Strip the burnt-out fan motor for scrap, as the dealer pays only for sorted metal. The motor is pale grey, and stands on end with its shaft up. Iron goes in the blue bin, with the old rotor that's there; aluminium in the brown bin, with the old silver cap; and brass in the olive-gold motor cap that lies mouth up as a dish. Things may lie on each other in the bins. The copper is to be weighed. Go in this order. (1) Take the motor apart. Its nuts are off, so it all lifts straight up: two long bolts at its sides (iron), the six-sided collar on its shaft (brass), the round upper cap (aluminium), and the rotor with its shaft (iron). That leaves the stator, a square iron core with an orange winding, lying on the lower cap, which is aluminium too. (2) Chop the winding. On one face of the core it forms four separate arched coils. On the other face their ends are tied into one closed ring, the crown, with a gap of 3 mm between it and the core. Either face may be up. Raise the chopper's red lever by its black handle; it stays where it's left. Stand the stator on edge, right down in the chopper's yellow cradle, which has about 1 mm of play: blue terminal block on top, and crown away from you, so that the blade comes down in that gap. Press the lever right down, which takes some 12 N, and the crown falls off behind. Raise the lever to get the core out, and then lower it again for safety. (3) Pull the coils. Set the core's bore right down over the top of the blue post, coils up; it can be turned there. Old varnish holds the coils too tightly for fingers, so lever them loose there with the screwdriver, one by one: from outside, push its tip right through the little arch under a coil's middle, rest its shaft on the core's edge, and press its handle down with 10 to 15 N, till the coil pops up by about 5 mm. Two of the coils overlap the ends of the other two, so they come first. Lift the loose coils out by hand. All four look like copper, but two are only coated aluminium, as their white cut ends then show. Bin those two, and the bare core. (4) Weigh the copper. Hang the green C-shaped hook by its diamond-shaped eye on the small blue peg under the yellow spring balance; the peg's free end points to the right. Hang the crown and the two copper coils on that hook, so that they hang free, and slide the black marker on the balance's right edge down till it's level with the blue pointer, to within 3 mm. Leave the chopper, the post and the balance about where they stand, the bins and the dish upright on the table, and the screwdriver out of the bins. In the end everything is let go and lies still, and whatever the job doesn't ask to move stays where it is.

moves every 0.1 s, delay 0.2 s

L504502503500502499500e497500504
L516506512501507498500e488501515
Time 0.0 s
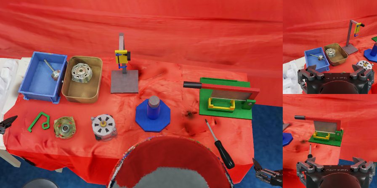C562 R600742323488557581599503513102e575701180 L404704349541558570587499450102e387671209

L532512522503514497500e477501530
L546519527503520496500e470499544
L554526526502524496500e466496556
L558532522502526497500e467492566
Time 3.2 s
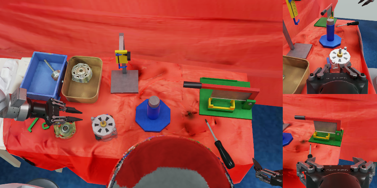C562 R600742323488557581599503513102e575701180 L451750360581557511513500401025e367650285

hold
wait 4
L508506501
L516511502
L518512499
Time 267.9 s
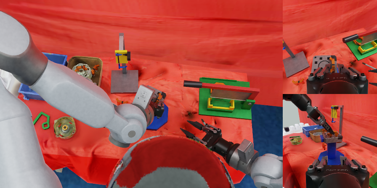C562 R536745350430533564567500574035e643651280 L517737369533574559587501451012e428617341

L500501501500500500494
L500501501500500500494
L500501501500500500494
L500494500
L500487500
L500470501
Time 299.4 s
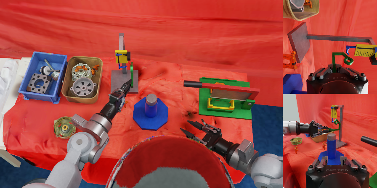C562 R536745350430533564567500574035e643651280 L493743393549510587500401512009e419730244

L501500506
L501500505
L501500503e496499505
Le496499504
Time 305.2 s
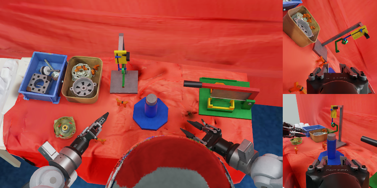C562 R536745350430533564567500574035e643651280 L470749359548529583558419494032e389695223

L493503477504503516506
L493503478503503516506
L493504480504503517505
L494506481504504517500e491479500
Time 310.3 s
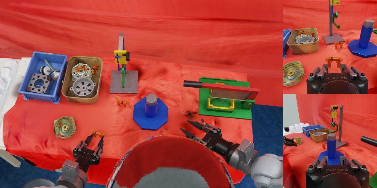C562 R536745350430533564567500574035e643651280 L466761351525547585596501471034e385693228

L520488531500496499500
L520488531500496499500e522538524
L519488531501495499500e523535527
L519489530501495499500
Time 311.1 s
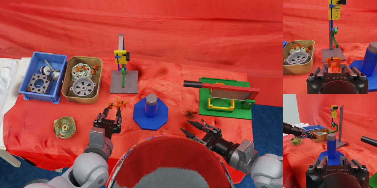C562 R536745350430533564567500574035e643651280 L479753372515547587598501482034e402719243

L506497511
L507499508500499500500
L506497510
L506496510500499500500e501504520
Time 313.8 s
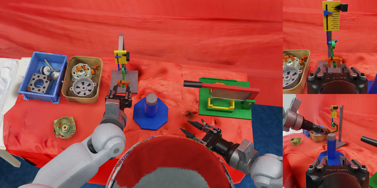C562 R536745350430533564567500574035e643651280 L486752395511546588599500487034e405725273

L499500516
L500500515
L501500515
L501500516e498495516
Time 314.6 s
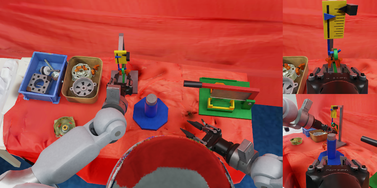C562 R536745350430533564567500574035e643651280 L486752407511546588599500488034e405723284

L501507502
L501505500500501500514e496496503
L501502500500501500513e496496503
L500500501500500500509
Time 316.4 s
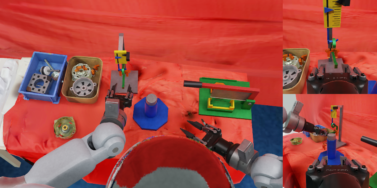C562 R536745350430533564567500574035e643651280 L485753393511546588599500488045e399720279

L501498490
L500498490
L500499489
L500499491
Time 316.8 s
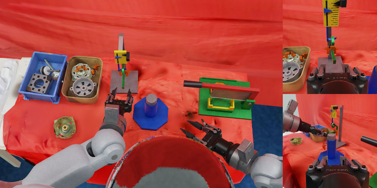C562 R536745350430533564567500574035e643651280 L486753389511546588599500487045e398719277

L500499492
L501499493
L501500494
L500500494
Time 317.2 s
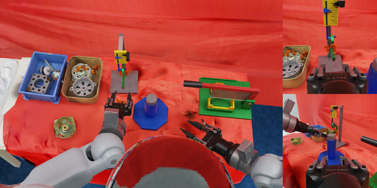C562 R536745350430533564567500574035e643651280 L485752386511546588599500487045e397718275

L500500493
L500499495
L501500497
hold
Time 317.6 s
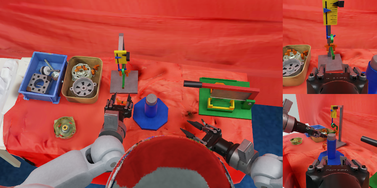C562 R536745350430533564567500574035e643651280 L486752384511546588599500487045e396718274

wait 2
L495509491500506500500
L490518484500511500500
L490515489500506501500
L494514492500504501500
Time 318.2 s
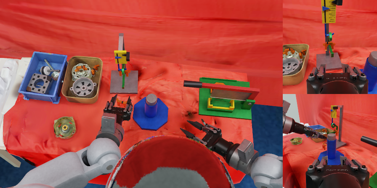C562 R536745350430533564567500574035e643651280 L484756381519546587598499479045e392714273

L496516491500505500500
L492520491499505501500
L496512495499503501500
L496510498
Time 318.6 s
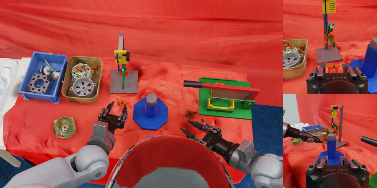C562 R536745350430533564567500574035e643651280 L482761377525546585596500473045e385707271

L498510498500502500500
L498512497
L497510498
L499508497500501500500
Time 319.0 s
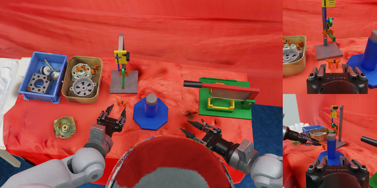C562 R536745350430533564567500574035e643651280 L481765377526546585596500471045e384706270

L499506498
L498507498
L499506498500501501500
L499506498
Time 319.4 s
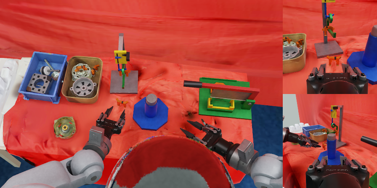C562 R536745350430533564567500574035e643651280 L481767376527546585595500470045e383705270

L499505499
L499503499
L500502499
hold
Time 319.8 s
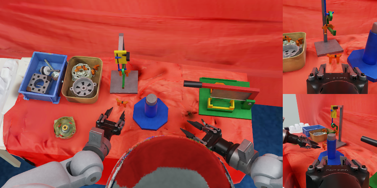C562 R536745350430533564567500574035e643651280 L481768376527546585595501469045e384706270

hold
L503505507
L506509514
L505508517
L504508514
L504507512
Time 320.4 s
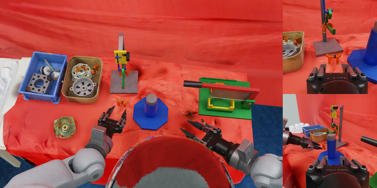C562 R536745350430533564567500574035e643651280 L483771380527546585595500469045e386708271

L503506511
L501503507500500500494
L500501503500500500494
L500500501500500500489
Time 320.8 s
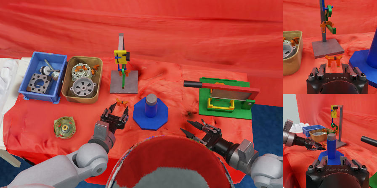C562 R536745350430533564567500574035e643651280 L484773384527546585595501469044e389711273

L501500501500500500489
L501500501500500500489
L500500500500500500489
L500500500500500500494
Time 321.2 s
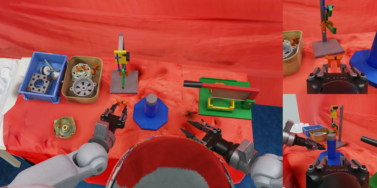C562 R536745350430533564567500574035e643651280 L484773384527546585595500469034e389711273

L500500500500500500494
L500493500500500500494
L500486500500500500504
L500469501
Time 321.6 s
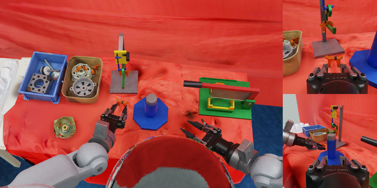C562 R536745350430533564567500574035e643651280 L484773383527546584595501469034e388710273

L501458500
L503469501
L503487501
hold
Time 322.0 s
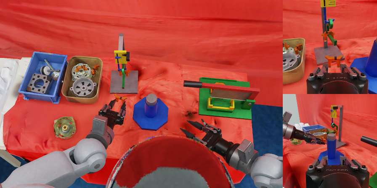C562 R536745350430533564567500574035e643651280 L484761384527546585595500469034e386708274

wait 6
L502488499500495500500
L504477499500490500500
L511469498500489498500
L509469499500488498500
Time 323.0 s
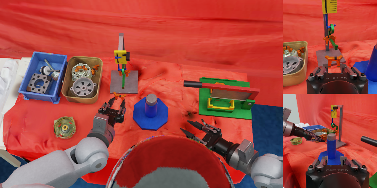C562 R536745350430533564567500574035e643651280 L483757383520547586597501477034e389711274

L507481499501494498500
L505493500
hold
hold
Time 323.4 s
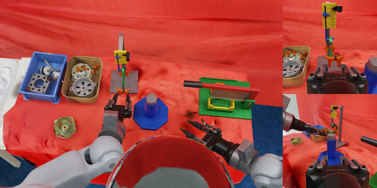C562 R536745350430533564567500574035e643651280 L486749383512546588599499486034e396718274

hold
L500501508
L500502515
L499502520
L499503519
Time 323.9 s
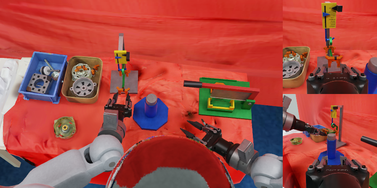C562 R536745350430533564567500574035e643651280 L486750386513546588599499486034e396718275

L499505518
L500507516
L500507516
L500505517
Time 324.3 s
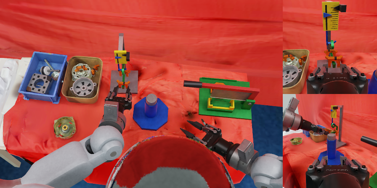C562 R536745350430533564567500574035e643651280 L486751393513546588599500486034e398719279

L499503518
L499502518
L499503514
L500505510
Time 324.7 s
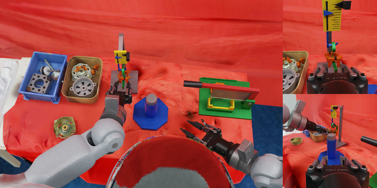C562 R536745350430533564567500574035e643651280 L486753400513546588599500486034e400720282

L500508505e500498506
L500508501e499498504
L499506500499500501514
L499502500499500501513
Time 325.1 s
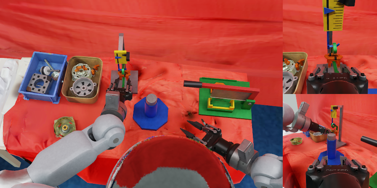C562 R536745350430533564567500574035e643651280 L486755402513546588599499486034e401720284

L500500501500500500509
hold
hold
hold
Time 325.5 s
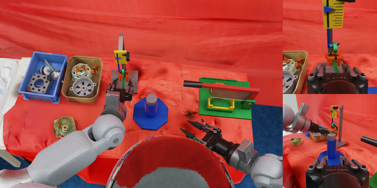C562 R536745350430533564567500574035e643651280 L486756402513546588599500486045e401719284

hold
L499500493
L499500486
L500501480
L501500480
L501499478
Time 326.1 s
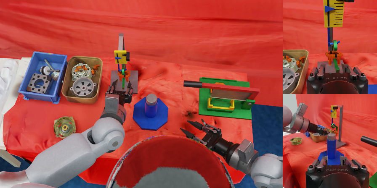C562 R536745350430533564567500574035e643651280 L486756398512546588599500486045e399719282

L501497478
L501497480
L501497484
L500498486
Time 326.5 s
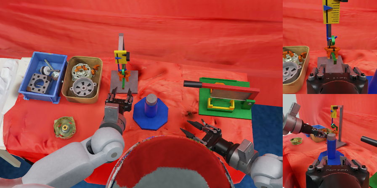C562 R536745350430533564567500574035e643651280 L486755390512546588599500486045e397718278

L500498489
L500498491
L501499492
L500499493
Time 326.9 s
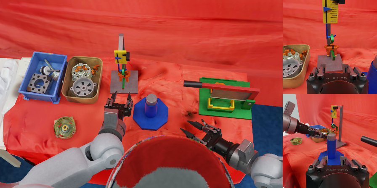C562 R536745350430533564567500574035e643651280 L486754386512546588599500486045e396717276

L500500493
L500499494
L500500493
L500500495
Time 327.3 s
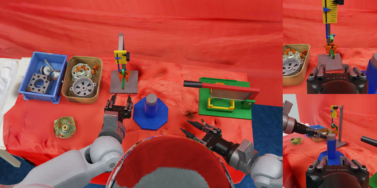C562 R536745350430533564567500574035e643651280 L486754384512546588599500486045e395717275

L500500497
hold
hold
hold
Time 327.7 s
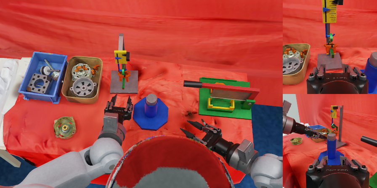C562 R536745350430533564567500574035e643649280 L486753383512546588599500486045e395717275

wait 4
R504494512500497497500
R508489524500494493500
R512484533501494492500
R512483533501494492500
R512483534501493492500
R512483534502493492500
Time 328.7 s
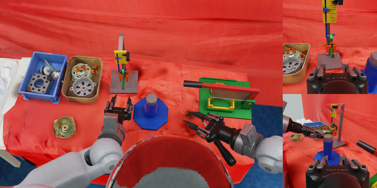C562 R539741359428541556560495580035e642643281 L486753383512546588599500486045e395717274

R513485533502494491500
R512487531501493491500
R512487531501492491500
R514489532501492490500
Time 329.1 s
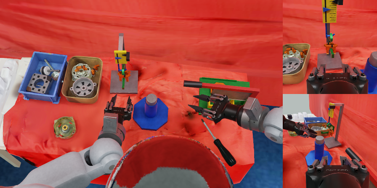C562 R543735371428549548549488586035e639635285 L486753383512546588599500486045e395717274

R514491531501492490500
R514492530501492489500
R514494529500491489500
R514494528500490489500
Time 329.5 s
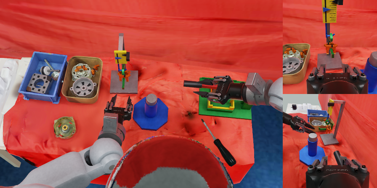C562 R548733381430560539535482592035e634629293 L486753383512546588599500486045e395717274

R516497528501490487500
R516499528501490487500
R515500526501489487500
R515502525501489487500
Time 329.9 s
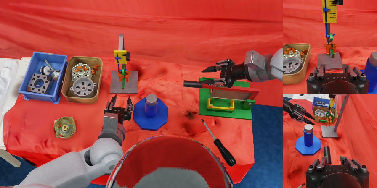C562 R553732391436572527517478596035e625624303 L486753383512546588599500486045e395717274

R514504523500489486500
R515506522500488486500
R514508519500488486500
R515511516500489486500
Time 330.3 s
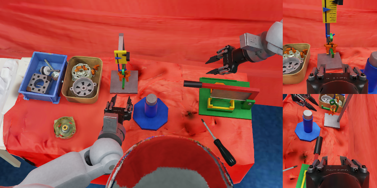C562 R559733399447583517494477597035e615622313 L486753383512546588599500486045e395717274

R513513513500488487500
R514515511500488487500
R513517507500489487500
R512518505500489487500
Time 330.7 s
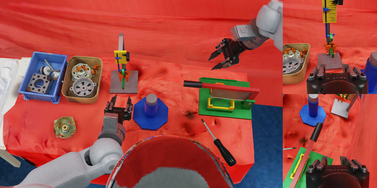C562 R564738404462592509473480594035e604624321 L486753383512546588599500486045e395717274

R511521501499488487500
R511523499499488487500
R510524496499490488500e489511509
R508522495500491490500e494511506
